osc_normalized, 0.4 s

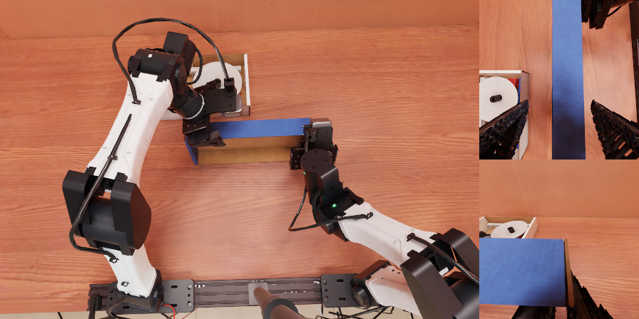R 359 -133 133, 93 2 -35, 3 -100 1, 8. L 363 75 184, -5 -49 -87, -100 0 6, 88. Camera 38 30 885, 33 0 -95, -3 -100 -1

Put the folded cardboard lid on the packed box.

[0.000, -0.002, 0.000, 0.000, 0.000, 0.000, 1.00, -0.010, -0.027, -0.056, 0.000, 0.000, 0.000, -0.92]
